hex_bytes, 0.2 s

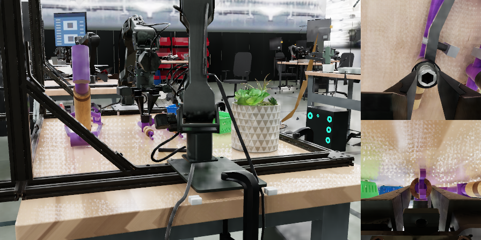R -12 247 1234, -31 52 80, -93 0 -36, 26. L -117 194 1267, -2 100 7, 88 -2 47, 20. Camera 269, 0 17 98, 100 0 0

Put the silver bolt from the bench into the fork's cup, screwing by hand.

800800800800800800FFF8088047F7816800858CF0
